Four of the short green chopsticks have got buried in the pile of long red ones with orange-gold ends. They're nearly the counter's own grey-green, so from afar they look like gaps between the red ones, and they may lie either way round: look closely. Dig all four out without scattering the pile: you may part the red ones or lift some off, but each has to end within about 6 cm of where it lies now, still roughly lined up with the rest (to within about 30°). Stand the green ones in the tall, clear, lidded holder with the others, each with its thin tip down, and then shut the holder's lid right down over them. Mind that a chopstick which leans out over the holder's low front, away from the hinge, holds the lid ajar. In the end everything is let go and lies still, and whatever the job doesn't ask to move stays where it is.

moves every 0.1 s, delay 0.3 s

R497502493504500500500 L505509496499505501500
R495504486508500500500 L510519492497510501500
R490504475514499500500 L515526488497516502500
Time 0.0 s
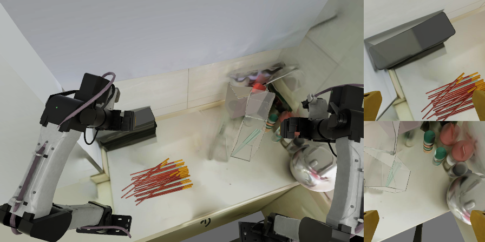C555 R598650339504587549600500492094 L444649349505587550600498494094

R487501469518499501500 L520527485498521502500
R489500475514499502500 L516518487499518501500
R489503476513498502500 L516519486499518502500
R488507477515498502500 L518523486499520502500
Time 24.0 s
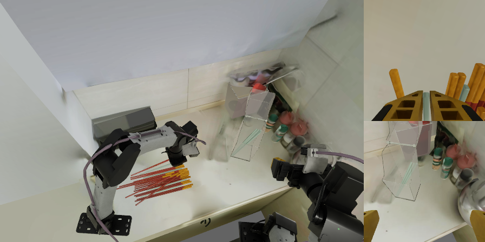C555 R588656316504554584600502494094 L495724343500600498535498406006

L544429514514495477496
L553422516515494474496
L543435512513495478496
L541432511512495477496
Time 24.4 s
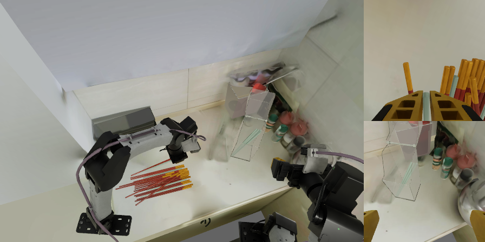C555 R588656316504554584600502494094 L497716344507600504535501407006

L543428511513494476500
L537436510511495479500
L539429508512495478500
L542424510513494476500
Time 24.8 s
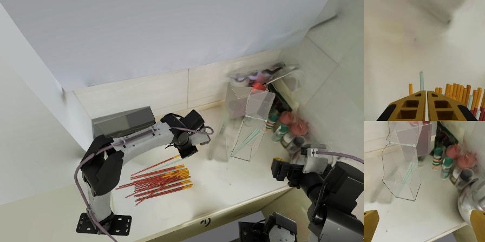C555 R588656316504554584600502494094 L511702348526596514540503408000

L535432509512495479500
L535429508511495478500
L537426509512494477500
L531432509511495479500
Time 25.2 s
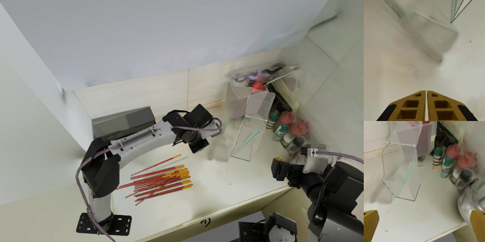C555 R588656316504554584600502494094 L524689350541588524544504410000

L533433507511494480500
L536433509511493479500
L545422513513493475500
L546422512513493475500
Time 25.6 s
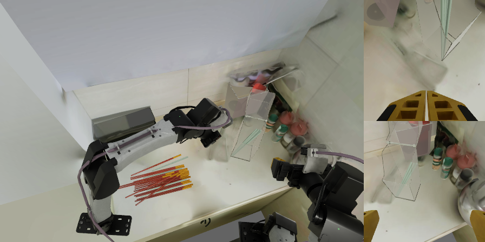C555 R588656316504554584600502494094 L535675352556577531547502412000

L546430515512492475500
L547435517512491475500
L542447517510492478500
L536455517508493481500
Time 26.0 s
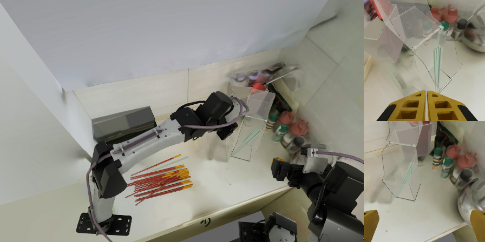C555 R588656316504554584600502494094 L551657355570558542550501414000

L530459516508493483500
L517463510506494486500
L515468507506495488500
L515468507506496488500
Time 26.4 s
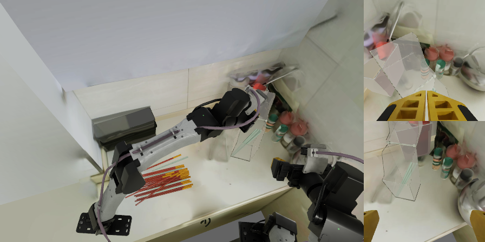C555 R588656316504554584600502494094 L568648361577540550555499416000

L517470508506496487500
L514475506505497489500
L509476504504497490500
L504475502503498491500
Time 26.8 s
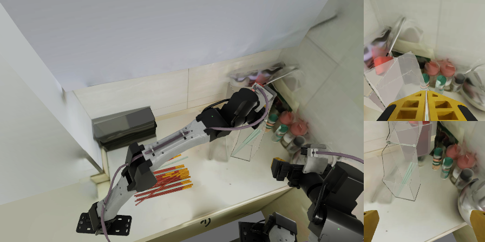C555 R588656316504554584600502494094 L575646364578532553557498418000

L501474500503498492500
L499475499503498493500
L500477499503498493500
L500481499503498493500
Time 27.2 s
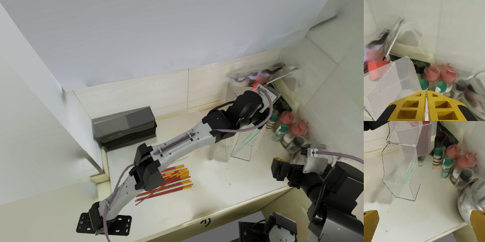C555 R588656316504554584600502494094 L579649366579529555558497418000

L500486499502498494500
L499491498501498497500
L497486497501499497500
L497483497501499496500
